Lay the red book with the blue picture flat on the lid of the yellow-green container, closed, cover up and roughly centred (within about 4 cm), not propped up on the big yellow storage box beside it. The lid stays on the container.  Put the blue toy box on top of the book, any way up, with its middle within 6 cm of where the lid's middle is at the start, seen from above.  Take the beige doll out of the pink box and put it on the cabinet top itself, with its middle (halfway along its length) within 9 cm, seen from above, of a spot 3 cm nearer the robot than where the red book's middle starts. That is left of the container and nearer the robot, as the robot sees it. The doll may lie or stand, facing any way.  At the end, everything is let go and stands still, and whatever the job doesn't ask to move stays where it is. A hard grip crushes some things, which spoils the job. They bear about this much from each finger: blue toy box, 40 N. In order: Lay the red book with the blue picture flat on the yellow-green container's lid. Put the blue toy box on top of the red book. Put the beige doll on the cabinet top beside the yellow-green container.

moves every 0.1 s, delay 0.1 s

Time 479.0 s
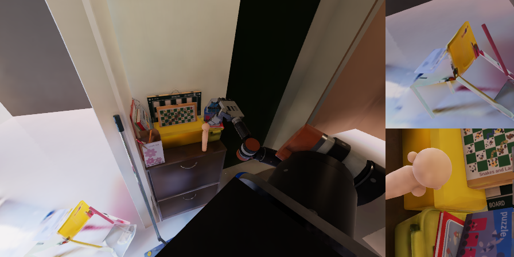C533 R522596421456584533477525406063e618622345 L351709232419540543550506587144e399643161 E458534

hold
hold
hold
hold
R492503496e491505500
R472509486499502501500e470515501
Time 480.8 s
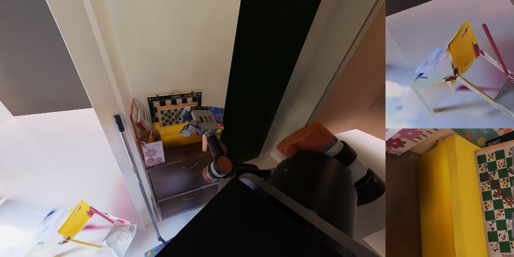C533 R484597394457583534477526406064e575632345 L351709232419540543550506587144e399643161 E458534

R459525482494495499500e475495504
R446532475494495498500e463491504
R441533471496496497500e455487504
R443530470498498496500e451483503
R449522475502500497500e451480501
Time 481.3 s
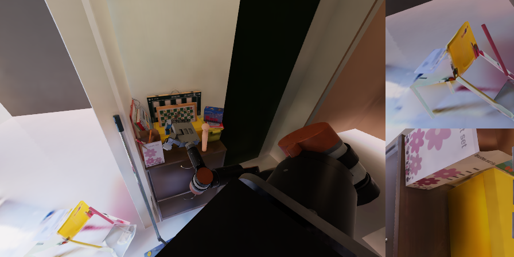C533 R457614381458588523484517403064e558627346 L351709232419540543550506587144e399643161 E458534

R457511480506501499500e455478499
R468500487509503500500e460478497
R476492493510504502500e466480495
R484488497509503503500e475484495
R491490498506502502500e485490497
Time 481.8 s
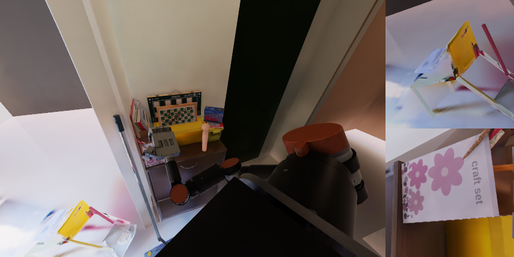C533 R441616375458584536479530407064e540618345 L351709232419540543550506587144e399643161 E458534

R497496499e494495498
hold
hold
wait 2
R500499506
R499499512
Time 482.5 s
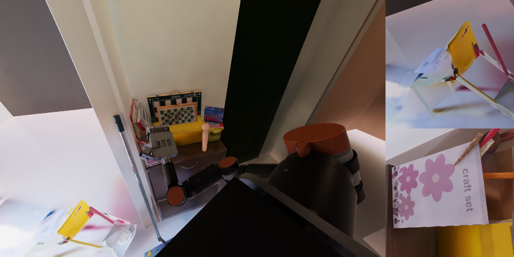C533 R439614375458582539478533408064e536616345 L351709232419540543550506587144e399643161 E458534

R500498513
R499498512
R498499511
R498499510
R497499510
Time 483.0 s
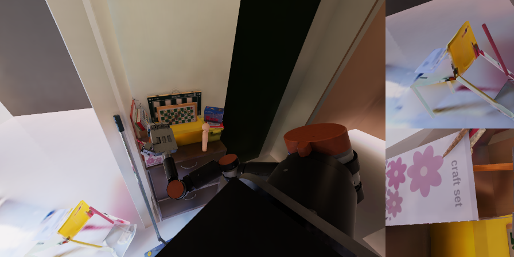C533 R438614381458582539478532408064e537615348 L351709232419540543550506587144e399643161 E458534

R497499510
R498499510
R498499509
R497499509
R497499510
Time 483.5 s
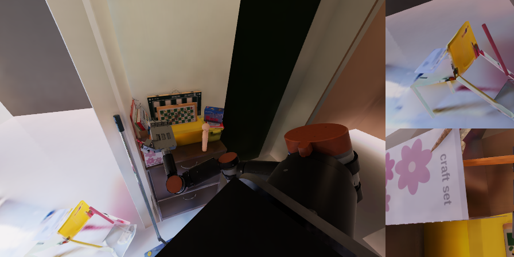C533 R437613387458582539478532408064e537613349 L351709232419540543550506587144e399643161 E458534

R497499510
R497499510
R497499509
R500497500
R504495490
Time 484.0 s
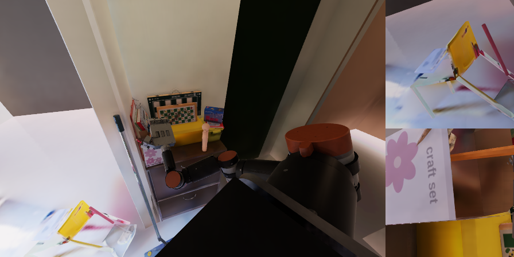C533 R436613390458582539477533408064e537612350 L351709232419540543550506587144e399643161 E458534

R504495488
R502498493
R503496493
R505492491
R505492491e503504497
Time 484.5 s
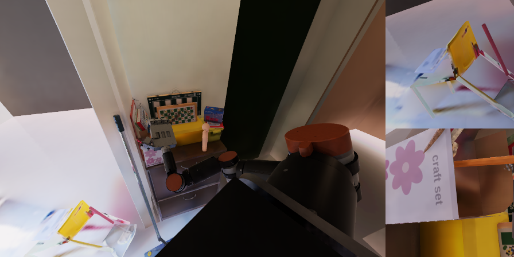C533 R438610385458582539478533408064e537613350 L351709232419540543550506587144e399643161 E458534

R505493491e503505496
R506492493
R506489494
R507489495
R507489495
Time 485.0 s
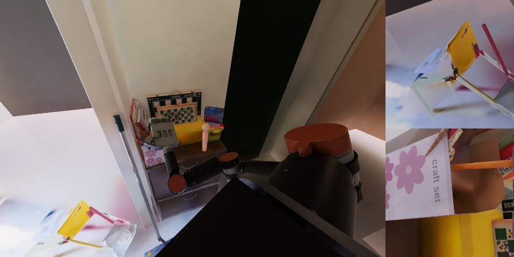C533 R441605381458582539478533408064e539614350 L351709232419540543550506587144e399643161 E458534

R506488495
R506488495
R504492497
R504493497
R506490495
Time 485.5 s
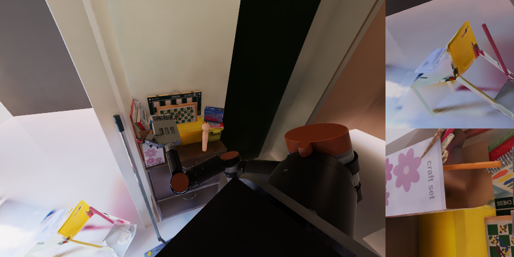C533 R444600379458582539478533408064e539614351 L351709232419540543550506587144e399643161 E458534

R507489495
R507489495
R506489495e501503497
R506488495e501504496
R505493496
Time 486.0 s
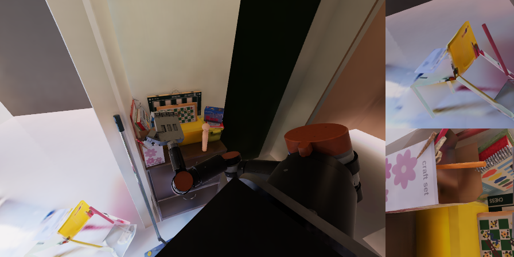C533 R448595377458582540477533408064e540614352 L351709232419540543550506587144e399643161 E458534

R502497498
hold
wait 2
R497505500
R495511500
R495512500
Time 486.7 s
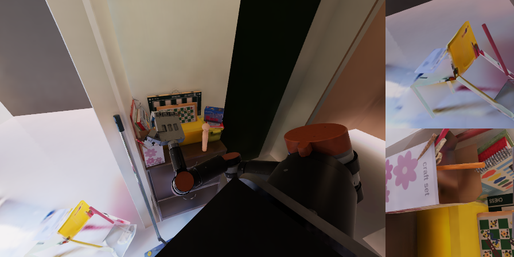C533 R447596376458582539477532408064e540615351 L351709232419540543550506587144e399643161 E458534

R494512500
R494513500
R495513500
R495512500
R496508500
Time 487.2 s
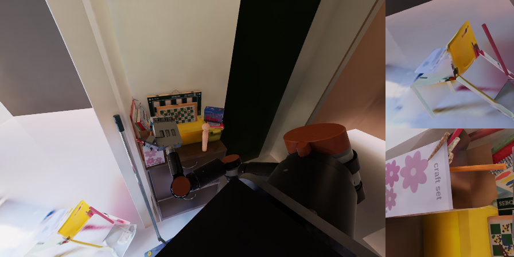C533 R444603376458582539477532408064e540616348 L351709232419540543550506587144e399643161 E458534

R496509500
R495511501
R495512502
R494513502
R494512501
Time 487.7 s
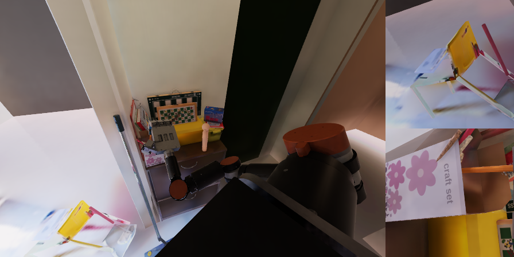C533 R442609377458582539477532408064e539617346 L351709232419540543550506587144e399643161 E458534

R496511501
R496509505
R496508509
R498506508
R498502508
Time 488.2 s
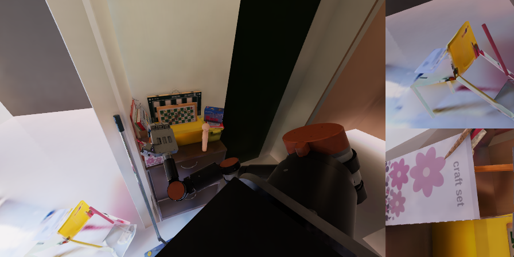C533 R440614380458582539478532408064e538617345 L351709232419540543550506587144e399643161 E458534

R497500510
R497499511
R497499510
R498499505
R498499505
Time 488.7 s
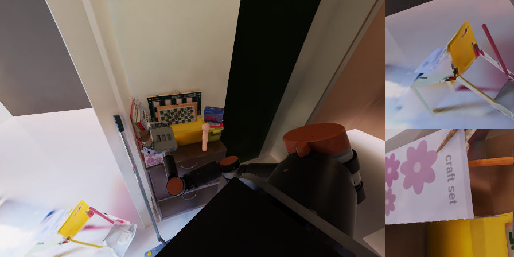C533 R438614384458582539478533408064e538616347 L351709232419540543550506587144e399643161 E458534

R498500507e498494505
R499500507
R498499506
R498499505
R498499505
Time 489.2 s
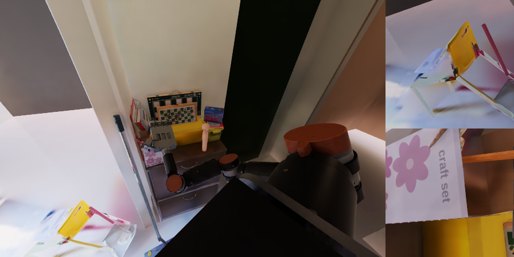C533 R437614387458582539478532408064e538615348 L351709232419540543550506587144e399643161 E458534

R499499505
R499499504
R499500504
R499500504
R499499503
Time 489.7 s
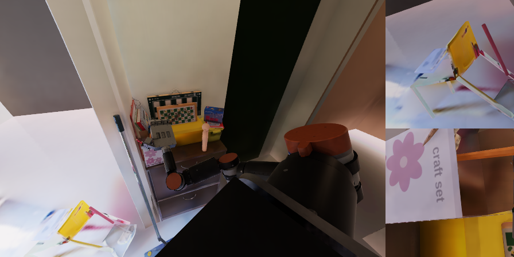C533 R436614390458582539478532408064e537614349 L351709232419540543550506587144e399643161 E458534

R499499503
R499500503
R499499502
R499499501
R499500502
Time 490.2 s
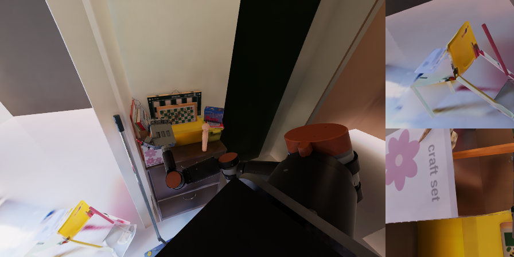C533 R436614391458582539477533408064e537614349 L351709232419540543550506587144e399643161 E458534

R499500502
R500499502
R499499502
R499500502
R499499502
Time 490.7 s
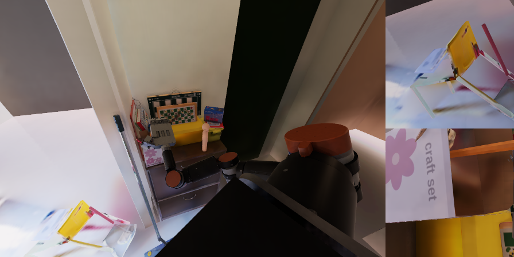C533 R435614392458582539477533408064e537613349 L351709232419540543550506587144e399643161 E458534

R499499502
R500500502
R500500502
hold
hold
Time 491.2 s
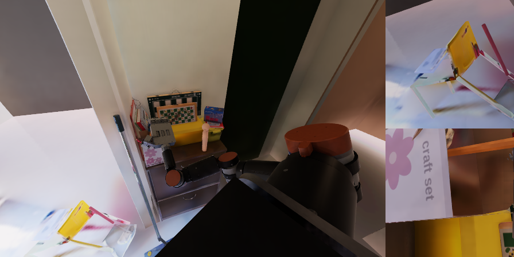C533 R435614393458582539478533408064e537613350 L351709232419540543550506587144e399643161 E458534

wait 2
R500493500
R500487500
R500486500
R500486500
R500486500
R500485500
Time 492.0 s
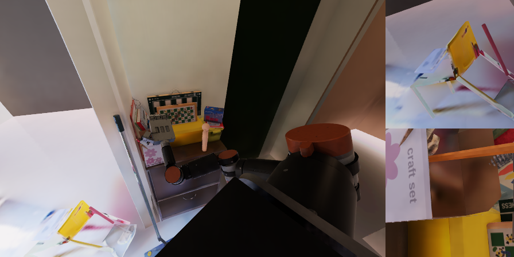C533 R435607393458582539478533408064e537611352 L351709232419540543550506587144e399643161 E458534

R500485500
R500490500
R502491499
R504488497e502503499
R505487496e502504498
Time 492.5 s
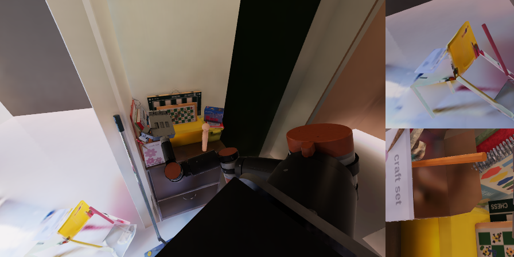C533 R436600392458582540478533408064e537610353 L351709232419540543550506587144e399643161 E458534

R505489496
R505488497
R505487497
R505489497
R506490496
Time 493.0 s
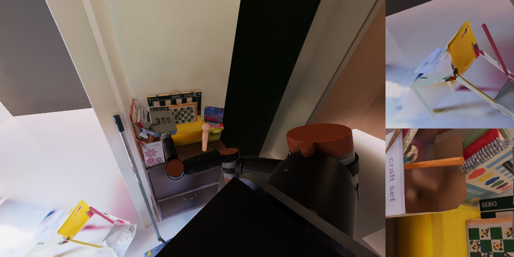C533 R439595390458582539478533408064e538610354 L351709232419540543550506587144e399643161 E458534

R507489495
R507490495e502505497
R508490495e503506496
R508490494
R508490494
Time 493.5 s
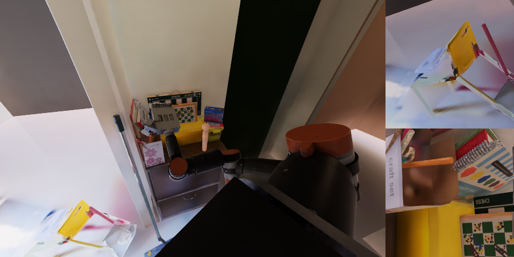C534 R443589387458582539478533408064e539611354 L351709232419540543550506587144e399643161 E458534

R508490495
R505493497
R501497499
hold
hold
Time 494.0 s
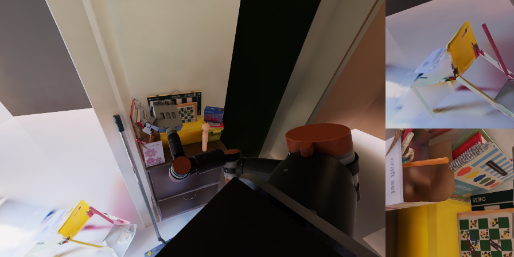C534 R445586386458582539478533408064e540611354 L351709232419540543550506587144e399643161 E458534

hold
hold
hold
hold
hold
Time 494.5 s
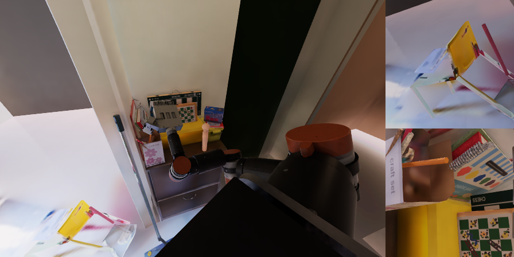C534 R445586386458582539478533408064e540611354 L351709232419540543550506587144e399643161 E458534

hold
hold
hold
hold
hold
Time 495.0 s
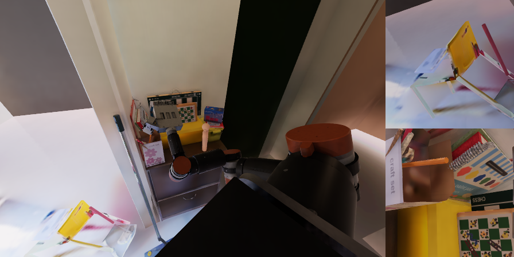C534 R445586386458582539478533408064e540611354 L351709232419540543550506587144e399643161 E458534

done
